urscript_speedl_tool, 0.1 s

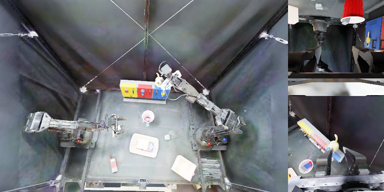R 141 756 507, -34 68 65, 75 -22 62, 35. L -112 916 225, 94 31 16, -17 3 98, 66. Camera 1139, 1 90 44, 100 -1 0

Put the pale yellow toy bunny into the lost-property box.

speedl(in_tool([0.000, -0.002, 0.032, 0.00, 0.00, 0.00]), a=5) # right
rq_move(127) # right
speedl(in_tool([0.000, 0.000, 0.000, 0.00, 0.00, 0.00]), a=5) # left
rq_move(2) # left
